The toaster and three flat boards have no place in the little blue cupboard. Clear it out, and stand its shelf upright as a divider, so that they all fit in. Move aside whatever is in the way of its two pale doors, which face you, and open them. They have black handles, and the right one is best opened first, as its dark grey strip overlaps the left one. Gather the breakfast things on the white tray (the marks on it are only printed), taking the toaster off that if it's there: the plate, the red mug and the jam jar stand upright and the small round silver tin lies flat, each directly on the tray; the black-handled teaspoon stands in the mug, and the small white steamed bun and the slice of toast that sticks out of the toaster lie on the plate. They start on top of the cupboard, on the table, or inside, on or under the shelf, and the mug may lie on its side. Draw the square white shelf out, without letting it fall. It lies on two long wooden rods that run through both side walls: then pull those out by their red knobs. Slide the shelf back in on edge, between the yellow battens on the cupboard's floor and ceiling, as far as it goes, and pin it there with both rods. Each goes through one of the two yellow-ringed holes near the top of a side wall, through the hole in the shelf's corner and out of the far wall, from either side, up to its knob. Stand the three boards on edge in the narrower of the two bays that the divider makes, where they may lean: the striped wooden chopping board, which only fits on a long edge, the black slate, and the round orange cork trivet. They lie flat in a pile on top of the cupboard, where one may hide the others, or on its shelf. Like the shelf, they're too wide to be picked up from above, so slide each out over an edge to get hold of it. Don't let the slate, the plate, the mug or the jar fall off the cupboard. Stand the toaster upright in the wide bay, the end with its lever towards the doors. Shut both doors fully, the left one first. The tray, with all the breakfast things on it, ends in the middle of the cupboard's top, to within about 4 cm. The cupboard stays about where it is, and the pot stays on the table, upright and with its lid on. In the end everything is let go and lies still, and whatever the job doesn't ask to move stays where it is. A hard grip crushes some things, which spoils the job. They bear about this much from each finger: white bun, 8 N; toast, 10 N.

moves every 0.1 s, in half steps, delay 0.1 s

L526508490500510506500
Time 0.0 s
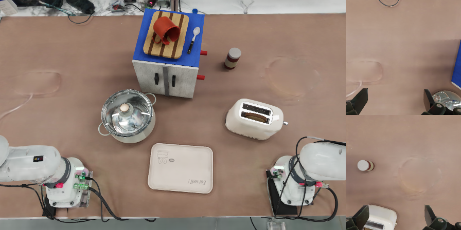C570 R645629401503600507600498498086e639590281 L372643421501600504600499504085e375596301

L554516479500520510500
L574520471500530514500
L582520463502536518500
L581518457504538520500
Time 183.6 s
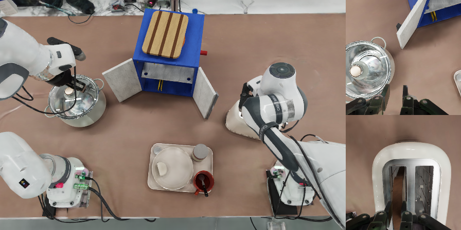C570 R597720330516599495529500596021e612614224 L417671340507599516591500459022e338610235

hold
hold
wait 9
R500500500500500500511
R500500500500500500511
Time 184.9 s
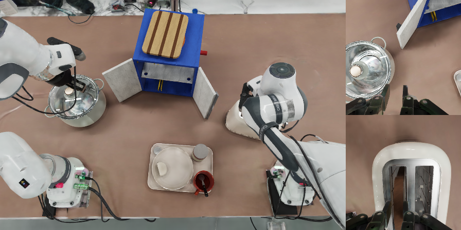C570 R597720330516599495529500596021e612614224 L417671340507599516591500459022e338610235

R500500500500500500510
hold
hold
hold
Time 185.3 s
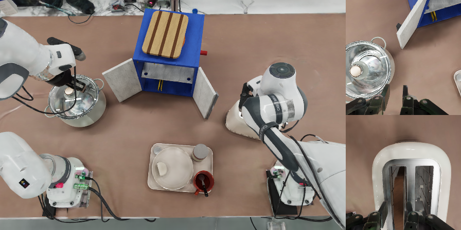C570 R597720330516599495529500596032e612614224 L417671340507599516591500459022e338610235

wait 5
R500500500500500500489
R500500500500500500489
R500500500500500500489
hold
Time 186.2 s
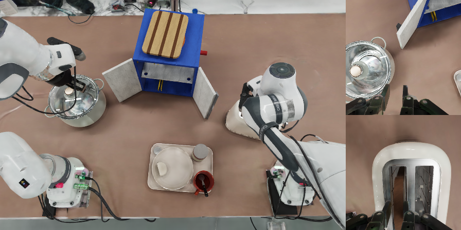C570 R597720330516599495529500596021e612614224 L417671340507599516591500459022e338610235

hold
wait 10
R500500500500500500495
R500500500500500500495
hold
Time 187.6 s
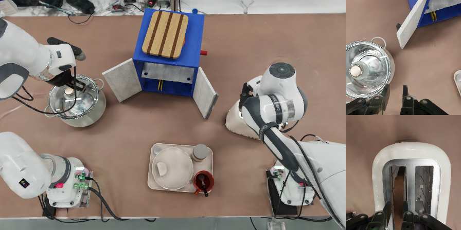C570 R597720330516599495529500596016e612614224 L417671340507599516591500459022e338610235

hold
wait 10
R500500500500500500505
R500500500500500500505
R500500500500500500505
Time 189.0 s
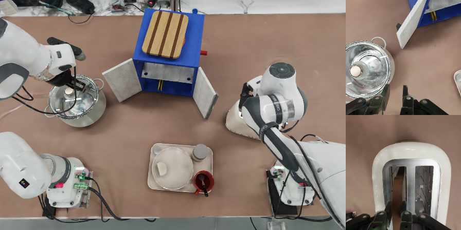C570 R597720330516599495529500596020e612614224 L417671340507599516591500459022e338610235

hold
hold
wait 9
R500500500500500500511
R500500500500500500511
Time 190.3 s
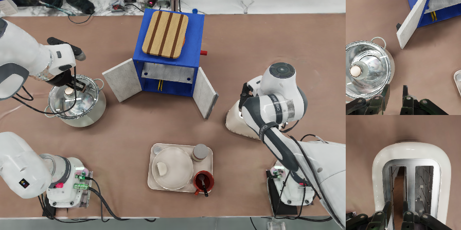C570 R597720330516599495529500596021e612614224 L417671340507599516591500459022e338610235

R500500500500500500511
hold
hold
hold
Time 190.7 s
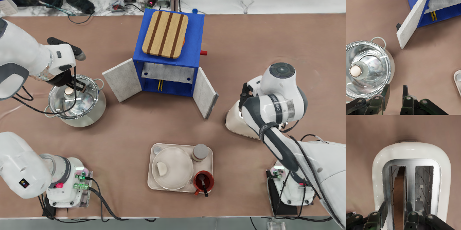C570 R597720330516599495529500596032e612614224 L417671340507599516591500459022e338610235

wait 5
R500500500500500500489
R500500500500500500489
R500500500500500500489
hold
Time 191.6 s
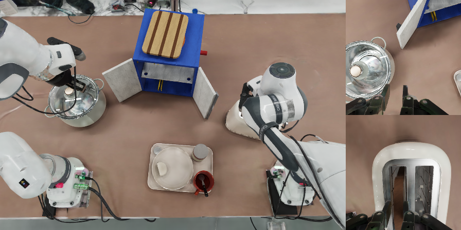C570 R597720330516599495529500596021e612614224 L417671340507599516591500459022e338610235

hold
hold
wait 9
R500500500500500500512
R500500500500500500512
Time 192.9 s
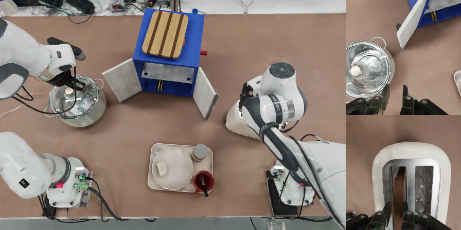C570 R597720330516599495529500596021e612614224 L417671340507599516591500459022e338610235

R500500500500500500512
hold
hold
hold
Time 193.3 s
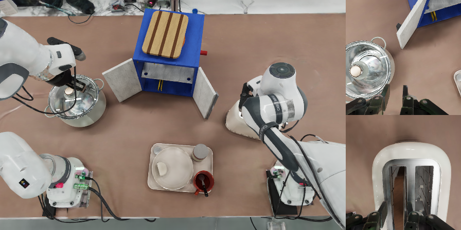C570 R597720330516599495529500596033e612614224 L417671340507599516591500459022e338610235

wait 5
R500500500500500500488
R500500500500500500488
R500500500500500500488
hold
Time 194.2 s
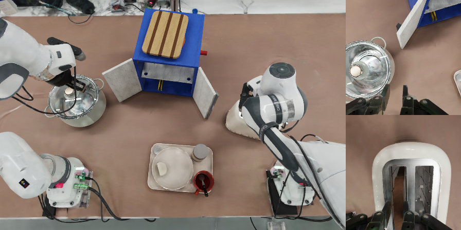C570 R597720330516599495529500596021e612614224 L417671340507599516591500459022e338610235

hold
hold
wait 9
R500500500500500500514
R500500500500500500514
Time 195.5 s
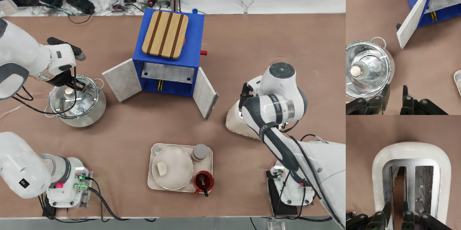C570 R597720330516599495529500596021e612614224 L417671340507599516591500459022e338610235

R500500500500500500513
hold
hold
hold
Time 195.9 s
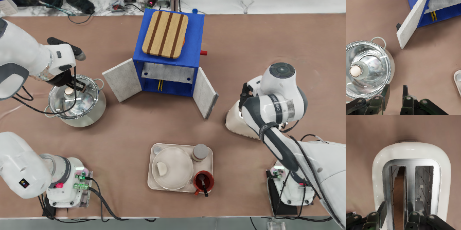C570 R597720330516599495529500596034e612614224 L417671340507599516591500459022e338610235

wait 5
R500500500500500500486
R500500500500500500486
R500500500500500500486
hold
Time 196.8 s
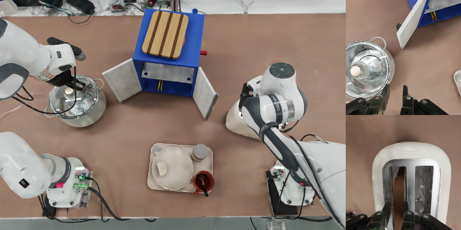C570 R597720330516599495529500596020e612614224 L417671340507599516591500459022e338610235

hold
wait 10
R500500500500500500495
R500500500500500500495
R500500500500500500495
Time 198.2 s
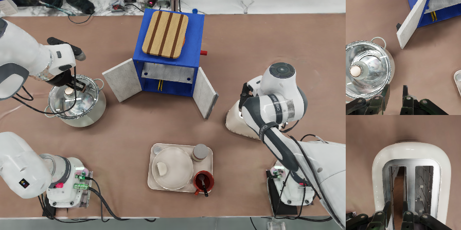C570 R597720330516599495529500596016e612614224 L417671340507599516591500459022e338610235

hold
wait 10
R500468500
R500436500
R500408498
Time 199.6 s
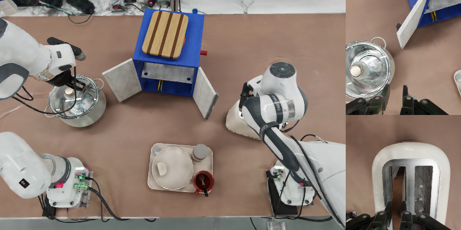C570 R597718330516599495529500596016e613614223 L417671340507599516591500459022e338610235

R498390498
R500384498
R502384496504502496500
R502386496504502494500
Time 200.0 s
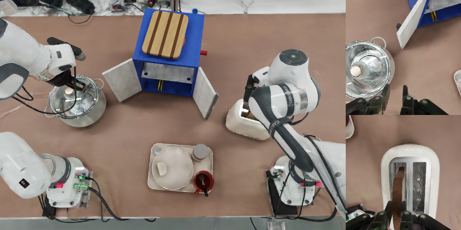C570 R597703331515599494528501596016e615615221 L417671340507599516591500459022e338610235

R502388496504502494500
R502420496e502510490
R504452496e500506494
R504478496
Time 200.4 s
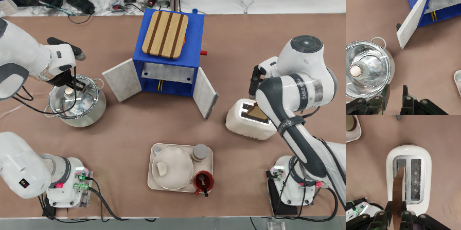C570 R596690331515599496528499596016e616617218 L417671340507599516591500459022e338610235

R506492494
R504494494
R504494494
R502494494
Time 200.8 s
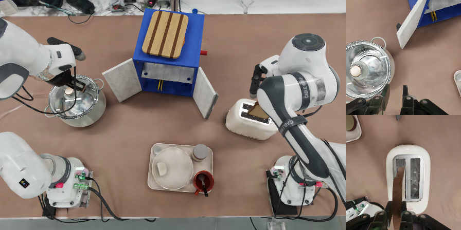C570 R597690331516599496529499596016e617617218 L417671340507599516591500459022e338610235

R500494498
R500496500
hold
hold
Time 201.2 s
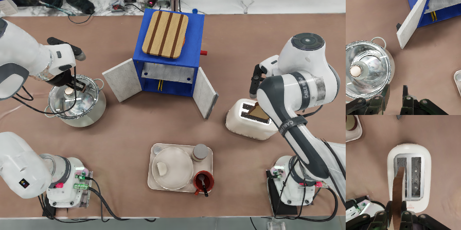C570 R597689330517598495529500596016e617617218 L417671340507599516591500459022e338610235

hold
hold
hold
hold
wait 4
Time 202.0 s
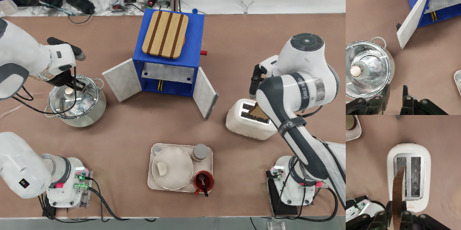C570 R597689330517598496529499596016e616618218 L417671340507599516591500459022e338610235

hold
hold
hold
R472498492510498496500
R444494483520498492500
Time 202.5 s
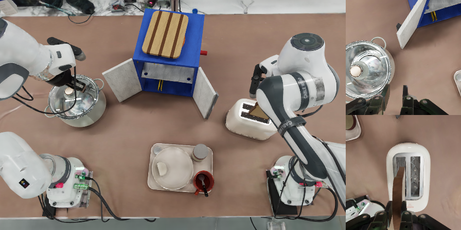C570 R597689330518598496529499596016e616619217 L417671340507599516591500459022e338610235

R420490477528498488500
R400488471534498488500
R394488469536498488500
R394490471536498490500
